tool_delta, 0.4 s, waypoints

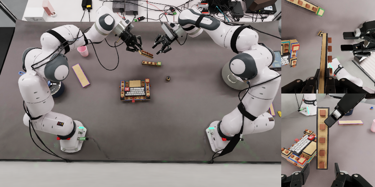R 96 981 681, -71 58 -39, -49 -2 87, 54. L -5 936 644, 70 58 -42, 72 -58 38, 16. Camera 1214, -1 94 34, 100 1 0

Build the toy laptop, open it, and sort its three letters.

R498498516502500501499 L503504502499502499484
